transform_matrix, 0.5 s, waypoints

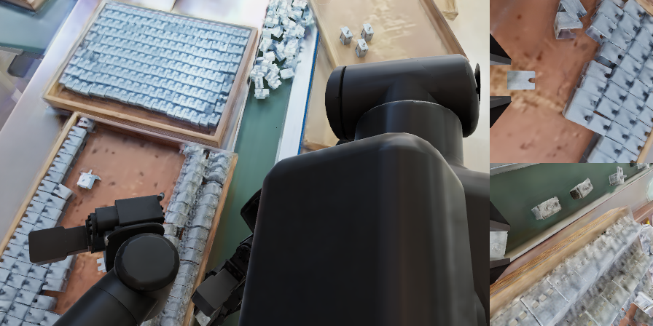R 203 31 48, 35 61 -71, 87 -50 0, 28. L 391 -28 145, 35 17 -92, 49 -87 2, 33. Camera 124 32 830, 9 -41 -91, -98 -22 0
right matrix: 0.350 0.868 0.353 0.203 0.614 -0.497 0.613 0.031 0.707 0.002 -0.707 0.048; gripper: 0.028
left matrix: 0.800 0.490 0.346 0.391 0.459 -0.871 0.173 -0.028 0.386 0.021 -0.922 0.145; gripper: 0.033

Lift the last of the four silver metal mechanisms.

right matrix: 0.353 0.867 0.353 0.212 0.610 -0.499 0.616 0.040 0.710 -0.002 -0.704 0.035; gripper: 0.016
left matrix: 0.799 0.491 0.348 0.397 0.460 -0.871 0.173 -0.024 0.388 0.021 -0.921 0.126
